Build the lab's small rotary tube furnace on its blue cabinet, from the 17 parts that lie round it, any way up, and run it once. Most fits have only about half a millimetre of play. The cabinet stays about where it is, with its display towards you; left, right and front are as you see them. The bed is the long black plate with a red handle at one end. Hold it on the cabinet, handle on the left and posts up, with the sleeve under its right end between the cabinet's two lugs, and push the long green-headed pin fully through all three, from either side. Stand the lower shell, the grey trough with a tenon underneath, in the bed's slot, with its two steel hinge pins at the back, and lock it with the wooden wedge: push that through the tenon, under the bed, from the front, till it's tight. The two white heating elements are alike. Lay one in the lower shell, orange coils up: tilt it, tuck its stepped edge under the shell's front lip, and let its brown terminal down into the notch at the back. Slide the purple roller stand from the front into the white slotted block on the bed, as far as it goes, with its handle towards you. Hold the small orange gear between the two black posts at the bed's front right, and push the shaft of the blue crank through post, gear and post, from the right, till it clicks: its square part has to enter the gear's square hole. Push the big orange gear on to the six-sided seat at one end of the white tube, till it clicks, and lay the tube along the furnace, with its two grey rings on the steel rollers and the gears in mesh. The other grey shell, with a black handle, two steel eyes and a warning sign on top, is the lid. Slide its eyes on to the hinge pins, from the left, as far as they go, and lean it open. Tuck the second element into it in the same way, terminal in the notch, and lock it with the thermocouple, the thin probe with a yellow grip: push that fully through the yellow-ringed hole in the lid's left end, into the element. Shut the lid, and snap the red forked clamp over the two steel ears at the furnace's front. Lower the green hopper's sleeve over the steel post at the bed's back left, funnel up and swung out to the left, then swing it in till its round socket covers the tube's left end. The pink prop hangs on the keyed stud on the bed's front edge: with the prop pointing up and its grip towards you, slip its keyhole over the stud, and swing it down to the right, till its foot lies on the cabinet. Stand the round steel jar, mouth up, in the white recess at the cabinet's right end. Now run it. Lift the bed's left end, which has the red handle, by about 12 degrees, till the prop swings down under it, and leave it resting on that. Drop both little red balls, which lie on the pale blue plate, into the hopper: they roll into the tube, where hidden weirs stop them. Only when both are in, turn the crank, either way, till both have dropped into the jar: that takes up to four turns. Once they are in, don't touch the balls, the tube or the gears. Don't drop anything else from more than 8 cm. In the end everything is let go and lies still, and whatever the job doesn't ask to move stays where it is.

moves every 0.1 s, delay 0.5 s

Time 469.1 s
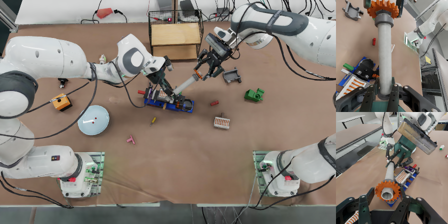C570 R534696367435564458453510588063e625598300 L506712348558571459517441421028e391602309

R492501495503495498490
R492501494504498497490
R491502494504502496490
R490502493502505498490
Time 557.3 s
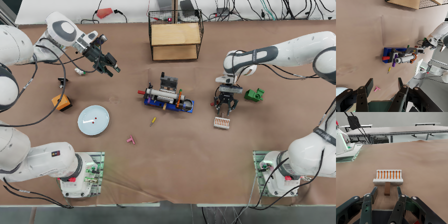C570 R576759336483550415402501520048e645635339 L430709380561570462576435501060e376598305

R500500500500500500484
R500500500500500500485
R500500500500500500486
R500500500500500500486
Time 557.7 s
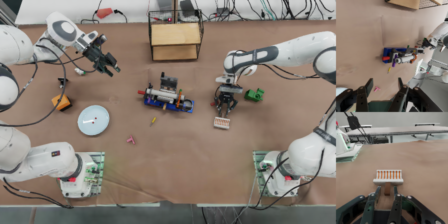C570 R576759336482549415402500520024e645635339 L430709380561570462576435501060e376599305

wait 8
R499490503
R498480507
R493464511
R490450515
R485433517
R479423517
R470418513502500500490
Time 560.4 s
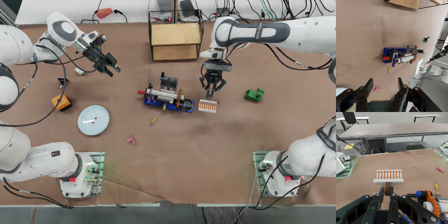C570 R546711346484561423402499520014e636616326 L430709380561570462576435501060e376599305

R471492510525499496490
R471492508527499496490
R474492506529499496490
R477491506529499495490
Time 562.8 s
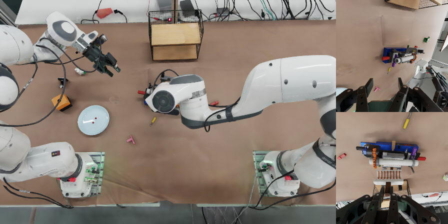C570 R498701357503581559401495513014e605604296 L430709380561570462576435501060e376599305

R493495510511502498490
R493496509510502498490
R493497508510501498490
R493498508510501498490
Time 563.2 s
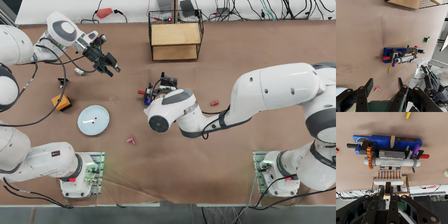C570 R497707357506570571401496512014e598607296 L430709380561570462576435501060e376599305

R494496508509502499490
R495493508507502499490
R495490507505502499490
R495488508504502499490
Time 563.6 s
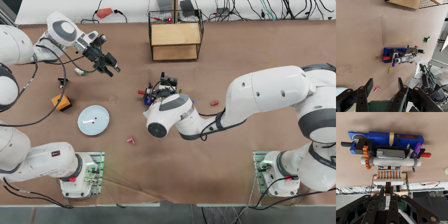C570 R496710358507564576401496512014e595610296 L430709380561570462576435501060e376599305

R496487508504502499490
R496487507504502499490e495500492
R496490505503501499490
R497494502
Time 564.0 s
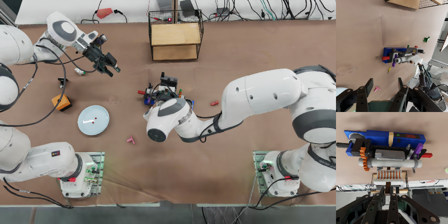C570 R495712358507561579401497511014e593612296 L430709380561570462576435501060e376599305

R500498500
hold
R502502500
R502502500
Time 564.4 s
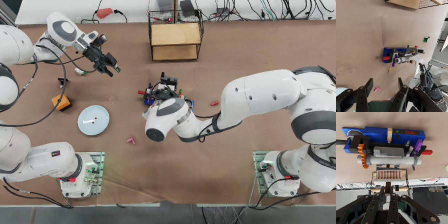C570 R494710360508558581401496512014e592612296 L430709380561570462576435501060e376599305

R502502499
R501502499
R501501499
R501501499
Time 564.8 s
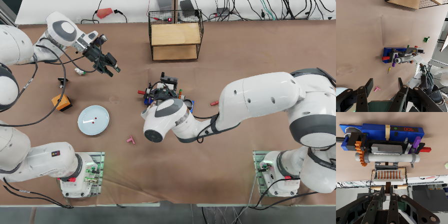C570 R494708360508557582401496513014e591612295 L430709380561570462576435501060e376599305

hold
hold
hold
hold
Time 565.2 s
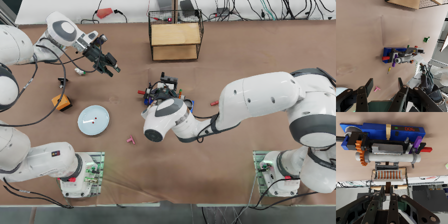C570 R494709360509557582401497512014e591612295 L430709380561570462576435501060e376599305

R500503502
R501505504
R501508506499499501490
R501510508
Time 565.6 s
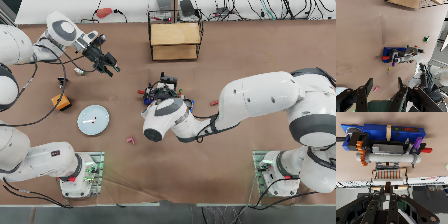C570 R494709360509557581401497513014e591612295 L430709380561570462576435501060e376599305

R502510508
R502509508500498501490
R501507506
R501505506
R501503506
R501502506502498500490
R501502507502498500490
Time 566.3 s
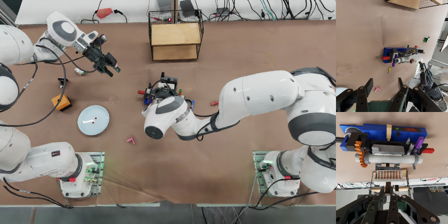C570 R495711362509559580401497513014e591613296 L430709380561570462576435501060e376599305

R501502507502497500490
R500502507502497500490
R500502507502497500490
R500501505503497500490
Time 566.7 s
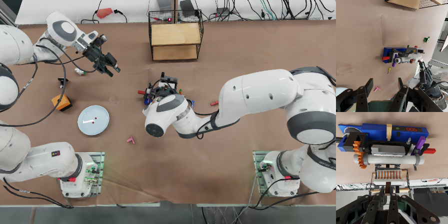C570 R495712364509560580401497513014e591613296 L430709380561570462576435501060e376599305

R499501504503497500490
R498500503503497501490
R498500503503497501490
R498500503503497501490
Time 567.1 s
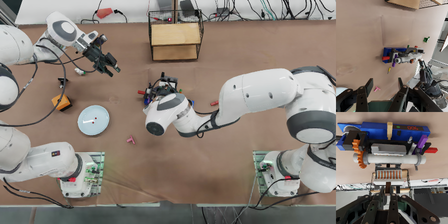C570 R496713365509560580401497514014e591613297 L430709380561570462576435501060e376599305

R500501502502498501490
hold
hold
hold
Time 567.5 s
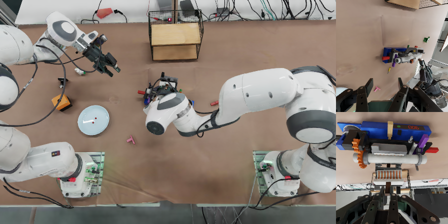C570 R496713365509560580401497513014e591613297 L430709380561570462576435501060e376599305

hold
hold
hold
hold
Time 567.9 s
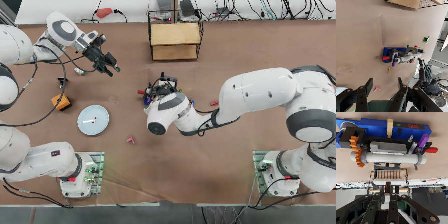C570 R496713366507558581401497511014e591613297 L430709380561570462576435501060e376599305

hold
hold
R502498500
R503498500
